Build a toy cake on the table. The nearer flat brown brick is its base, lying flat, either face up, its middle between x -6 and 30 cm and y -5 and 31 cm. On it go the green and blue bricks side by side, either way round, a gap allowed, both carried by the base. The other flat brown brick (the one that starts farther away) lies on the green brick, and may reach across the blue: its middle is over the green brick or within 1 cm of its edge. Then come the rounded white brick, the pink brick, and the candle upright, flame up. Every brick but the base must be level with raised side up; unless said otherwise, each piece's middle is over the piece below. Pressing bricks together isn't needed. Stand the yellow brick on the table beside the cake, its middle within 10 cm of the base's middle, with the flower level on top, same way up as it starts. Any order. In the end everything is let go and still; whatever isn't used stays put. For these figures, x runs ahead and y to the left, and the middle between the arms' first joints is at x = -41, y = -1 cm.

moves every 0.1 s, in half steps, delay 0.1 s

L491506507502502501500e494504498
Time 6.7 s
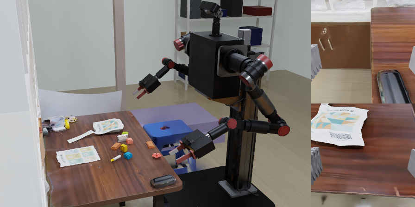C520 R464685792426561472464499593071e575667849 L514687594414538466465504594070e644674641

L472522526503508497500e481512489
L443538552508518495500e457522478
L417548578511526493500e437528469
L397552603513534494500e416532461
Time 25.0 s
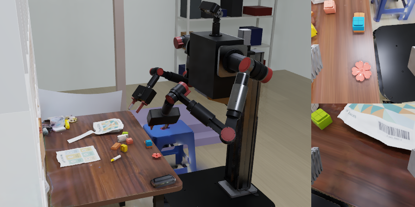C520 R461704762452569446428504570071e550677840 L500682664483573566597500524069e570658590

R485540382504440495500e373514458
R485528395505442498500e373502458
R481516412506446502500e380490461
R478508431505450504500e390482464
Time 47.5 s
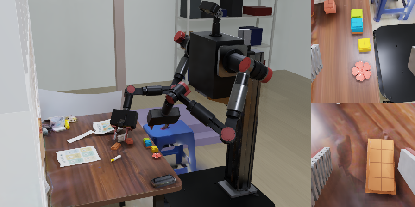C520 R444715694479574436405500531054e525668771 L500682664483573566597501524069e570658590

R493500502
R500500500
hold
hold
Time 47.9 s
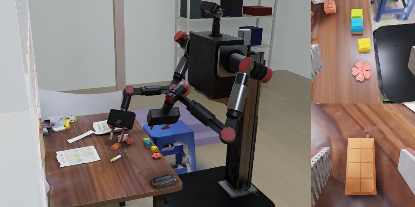C520 R441716695477575438406499534054e523667771 L500682664483573566597501524069e570658590

R499510496
R500522494
R500528494
R498528493
R498522493
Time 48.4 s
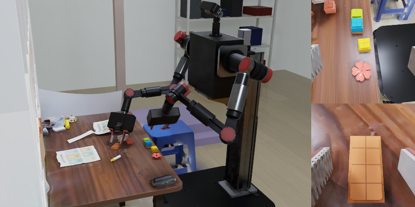C520 R442720693478575437406500534054e523667771 L500682664483573566597501524069e570658590

R499514497
R499510497
R499506497500500500467
R500502500500500500467
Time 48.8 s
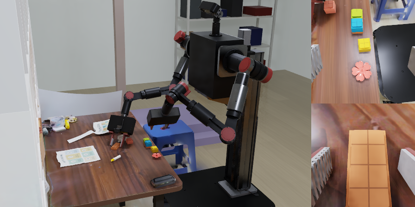C520 R442723692478575437406500534050e522667771 L500682664483573566597501524069e570658590

R499500502500500500476
R500500500500500500488
R500500500500500500491
R500500500500500500491
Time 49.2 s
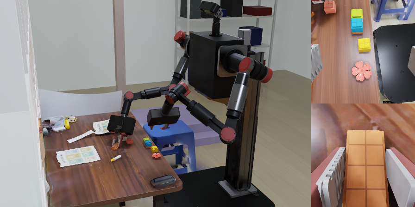C520 R442723692478575437406500534031e522667771 L500682664483573566597501524069e570658590

R500500500500500500491
R500484500
R500468500
R504446499
R510428502
R508454501
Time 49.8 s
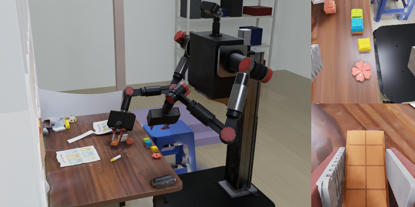C520 R442713693477575438406500534031e523667770 L500682664483573566597501524069e570658590

R503490499
hold
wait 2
R500498506e502506507
R500492519501504504490e504518525
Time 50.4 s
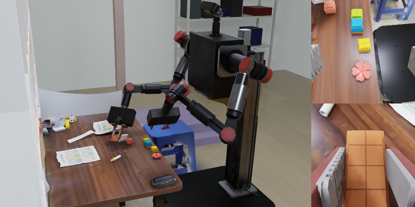C520 R443711693477575437406500534031e524667770 L500682664483573566597501524069e570658590

R507488532501504509490e510534548
R530488534501500509490e514544569
R566490528500494506490e519548583
R607500515501486503490e523544591
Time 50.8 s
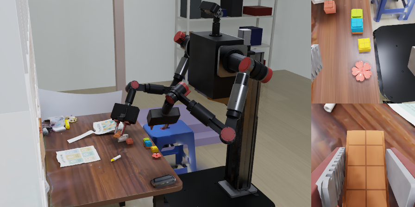C520 R448708698473573437406495535031e526673780 L500682664483573566597501524069e570658590

R641514510503480497490e526538594
R652524510503476492490e525528583
R636524513503478491490e522520569
R592518510503486492490e514510543
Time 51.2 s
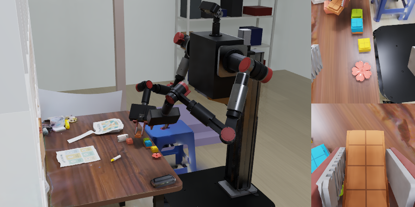C520 R481711701487575435402499519031e531681798 L500682664483573566597501524069e570658590

R533508503e507504517
R506502500
hold
hold
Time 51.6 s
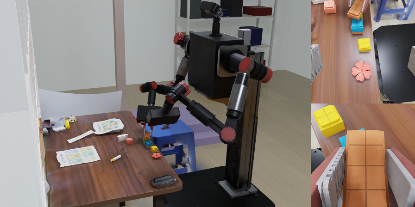C520 R485712701489575435401500516031e533682802 L500682664483573566597501524069e570658590

hold
R501502498
R499504496
R498502495
R499502496
R499504496
R498504493
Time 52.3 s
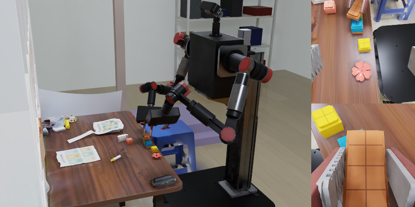C520 R485713700489576435401500517031e532682802 L500682664483573566597501524069e570658590

R498502493501502498490
R499502496
R499502496
R498504495
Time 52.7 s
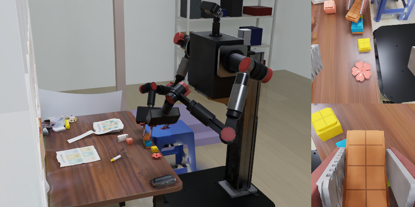C520 R484713699489576436402501517031e532682801 L500682664483573566597501524069e570658590

R498504493
R499502496
R501504498
R501506498
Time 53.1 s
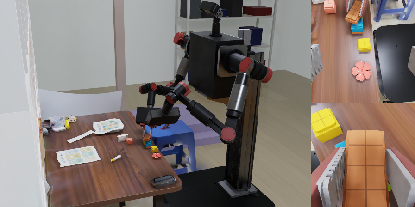C520 R484714698489576436402501518031e532682800 L500682664483573566597501524069e570658590

R501506498
R501504498
hold
hold
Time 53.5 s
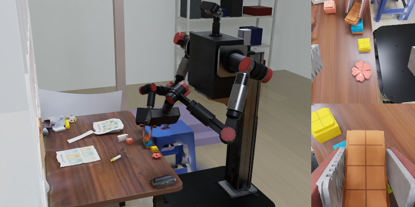C520 R484714698489576436402501518031e532682800 L500682664483573566597501524069e570658590

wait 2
R500502500
R499502502
R501504503
R500504500
R500502500500500500514
R500500500500500500514
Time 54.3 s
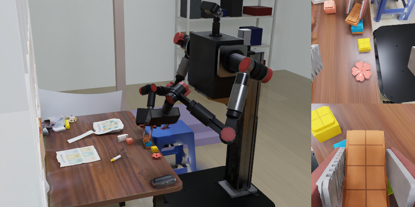C520 R484715698489576436402501518036e532682800 L500682664483573566597501524069e570658590

R500502500500500500508
hold
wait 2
R501484504
R501470509
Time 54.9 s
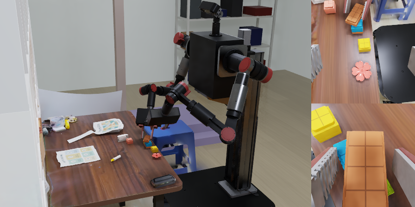C520 R484715698489576436402501517044e532682800 L500682664483573566597501524069e570658590

R500446511500500500526
R502428511500500500526
R500412506502514490517
R498402499503526480505
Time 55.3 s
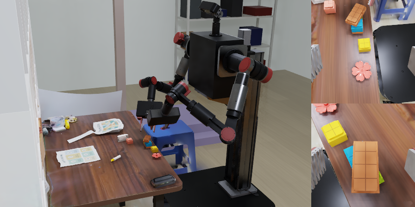C520 R485700701489577437403504522070e528680795 L500682664483573566597501524069e570658590

R499404497503528480500
R501412498503528480500
R501452498500516489500
R501486498
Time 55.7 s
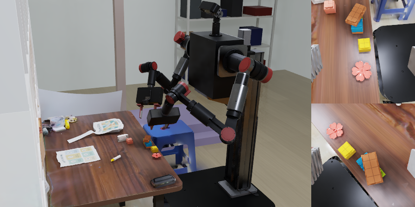C520 R485682700488579440410516539070e524675784 L500682664483573566597501524069e570658590

hold
hold
hold
R491500501501504498500e497498497
R468502507501514492500e492494493
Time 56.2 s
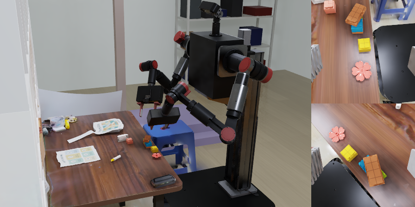C520 R484683700487579440410516541070e523674782 L500682664483573566597501524069e570658590

R438502514499530485500e488490487
R411506523499546480500e483486483
R395510532497556473500e480482480
R387516542495564466500e475478474
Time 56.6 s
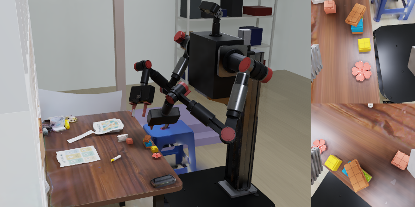C520 R469684705482581444427527563070e521672780 L500682664483573566597501524069e570658590

R386522550495572460500e472472471
R395530556495574456500e468468470
R408540556494576451500e468464470
R430548551495574449500e470464470
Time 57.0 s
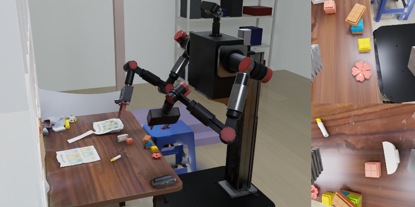C520 R443692718480586453491546588070e514665773 L500682664483573566597501524069e570658590

R450554544494570445500e470462470
R473558533496564446500e472460473
R496556518498560446500e475462474
R513550500498554446500e477462477
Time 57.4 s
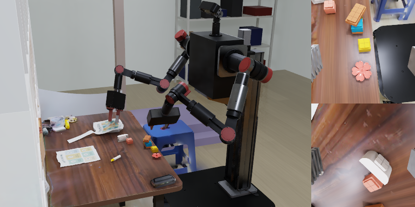C520 R436703726492590458547541578070e508658768 L500682664483573566597501524069e570658590

R526544488499544449500e476462479
R533536480500536453500e480464480
R537526475502530460500e485470484
R539516469501524467500e490474486
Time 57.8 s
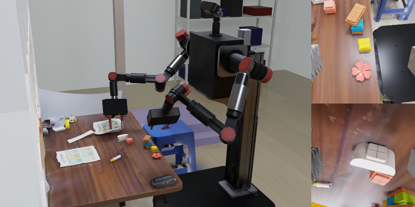C520 R442712723512590457581516556070e503651764 L500682664483573566597501524069e570658590

R534510472501516475500e491480488
R525506477500510481500e492484493
R515502488502506490500e495492496
R506500496e499498497
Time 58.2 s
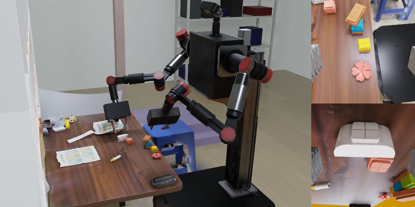C520 R449714718522587456589501546070e502647762 L500682664483573566597501524069e570658590

hold
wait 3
R501502498
R501506498
R498506499
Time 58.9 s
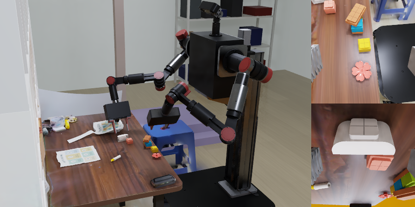C520 R449714718522587456589500546070e502646762 L500682664483573566597501524069e570658590

R498506499501500498500
R501506498
R499506497
R499506497
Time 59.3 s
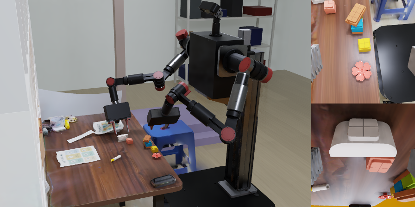C520 R449715717524587456589499546070e501646762 L500682664483573566597501524069e570658590

R500504500
hold
Re495506509
Re495506509
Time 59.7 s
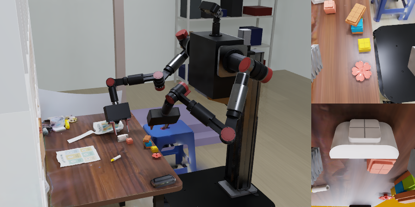C520 R449716717523587456589500546070e501647762 L500682664483573566597501524069e570658590

hold
hold
hold
hold
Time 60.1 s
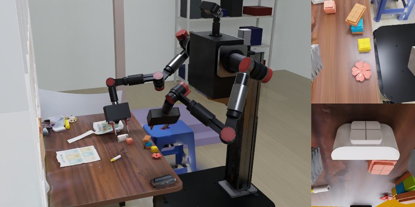C520 R449716717523587456589500546070e501647763 L500682664483573566597501524069e570658590

hold
hold
R501512498
R501524496498498499500
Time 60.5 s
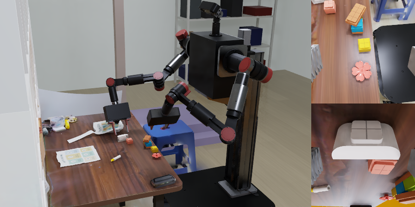C520 R449716717523587456589500546070e501647763 L500682664483573566597501524069e570658590

R504526495
R504528495
R503520497
R501512498
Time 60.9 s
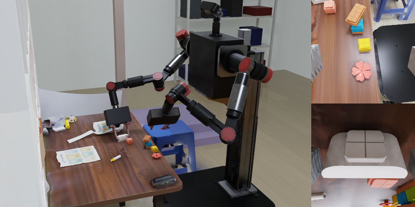C520 R450722716524586456588499547070e500649765 L500682664483573566597501524069e570658590

R501510498
R501506498500500500483
R500502500500500500483
R500500500500500500490
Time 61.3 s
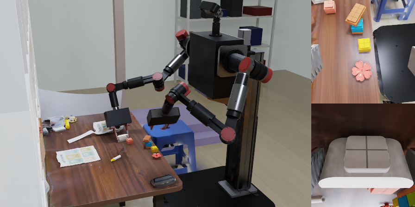C520 R450723715524586456588499547063e500649765 L500682664483573566597501524069e570658590

R500500500500500500491
R500500500500500500491
R500484500
R500468500
R503446497
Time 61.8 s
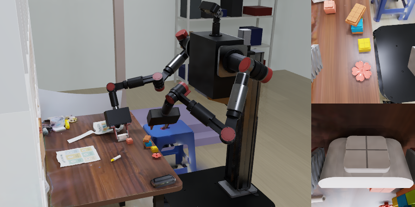C520 R450721716524586456588499547063e501648764 L500682664483573566597501524069e570658590

R509428493
R532432482498488512490
R553446472498478525490
R542472479499486515490
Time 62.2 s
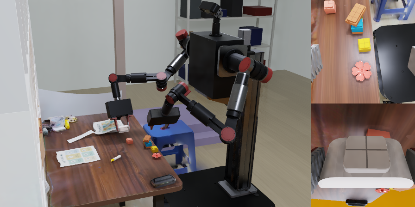C520 R455707713519588457584508553063e507647758 L500682664483573566597501524069e570658590

R511494493e508510503
Re494510511
hold
hold
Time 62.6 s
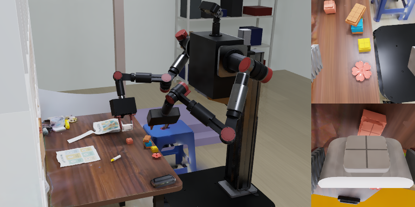C520 R457706712519588457583509555063e512648756 L500682664483573566597501524069e570658590

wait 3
R496500501499498502490e499502502
R479500505498496510490e497508508
R454500511496492522490e497516514
R434498517494488534490e496522522
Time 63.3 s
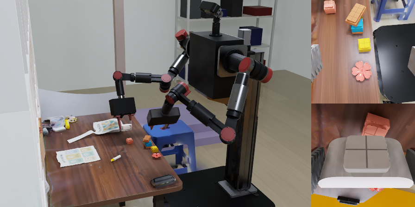C520 R453706712514589456580516558063e511650758 L500682664483573566597501524069e570658590

R419494520497486544490e496530528
R410488521499480551490e494534534
R405480521500472559490e495538543
R408472518502468565490e497544550
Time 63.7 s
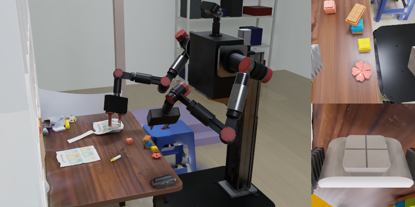C520 R436703716490588454561541567063e510656764 L500682664483573566597501524069e570658590

R421466508505462568490e499544555
R436462500509456569490e501548562
R460462488511452570490e503546569
R486468474514446569490e509546575
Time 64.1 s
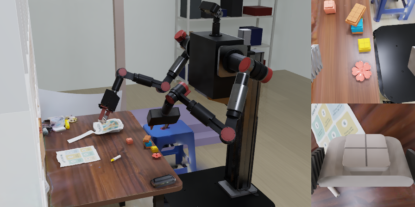C520 R419694715458575449502557582063e511666778 L500682664483573566597501524069e570658590

R516478461515442565490e510544578
R544490454514442560490e514538579
R574506448513442553490e517536583
R599520449512442549490e518530585
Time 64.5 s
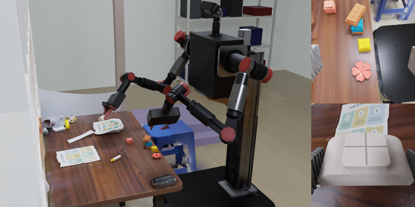C520 R426691706452561437449539577063e513674793 L500682664483573566597501524069e570658590

R617532453510442542490e520524581
R631544462509446535490e522520580
R637548475505450527490e523514576
R634548487501456520490e522510569
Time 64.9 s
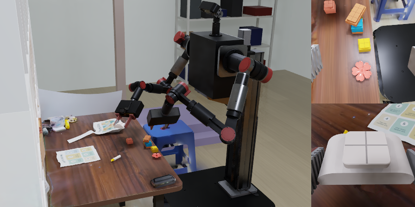C520 R455699696467553421411510544063e518679811 L500682664483573566597501524069e570658590

R627548495501462515490e519506564
R612542502500470511490e517502553
R589532507500478506490e513500541
R568524507501482504490e510500531
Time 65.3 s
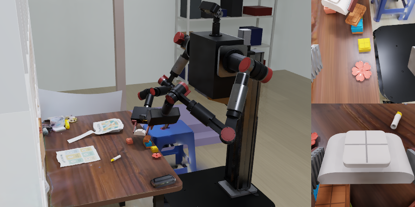C520 R477706695481550416403502523063e521680822 L500682664483573566597501524069e570658590

R537514505499490502490e505500517
R514506503e502500507
hold
hold
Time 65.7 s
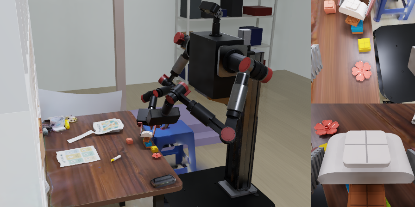C520 R484709696485550415401501517063e522680826 L500682664483573566597501524069e570658590

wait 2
R500504500
R500506500
R501504503
R501506503502502501490
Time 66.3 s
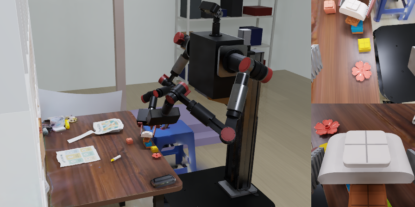C520 R484709696486550414401501517063e523680826 L500682664483573566597501524069e570658590

R499506502
R499506502
R499506502
R501506503501502498490
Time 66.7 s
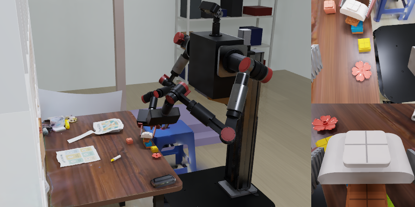C520 R484711697485550415402500518063e523680826 L500682664483573566597501524069e570658590

R501506503
R500504500
R500504500
R502506501
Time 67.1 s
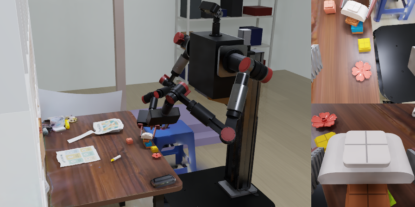C520 R484712697484551415402501519063e524680826 L500682664483573566597501524069e570658590

R502506501
R502504501
hold
hold
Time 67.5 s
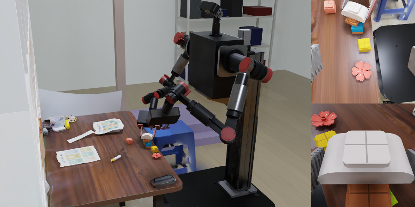C520 R484712697484551415402501519063e524680827 L500682664483573566597501524069e570658590

hold
hold
R500500500500500500514
R500500500500500500508
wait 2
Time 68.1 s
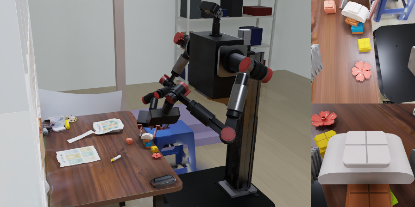C520 R485712697484551415402501519070e524680827 L500682664483573566597501524069e570658590

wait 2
R502484507
R502470511
R497448514
R491430518
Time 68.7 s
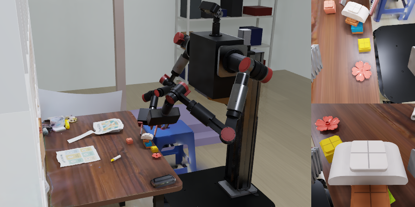C520 R485706699485551415402501518070e521679827 L500682664483573566597501524069e570658590

R459432519512488502500
R429436521522476504500
R421438518524474504483
R433444516526474503483
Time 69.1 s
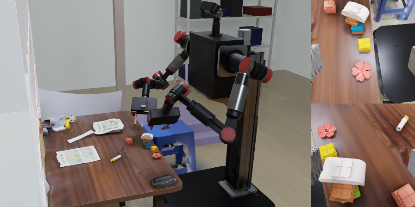C520 R474693703495562421400498505063e506674824 L500682664483573566597501524069e570658590

R461466507514486503491
R491490501
hold
hold
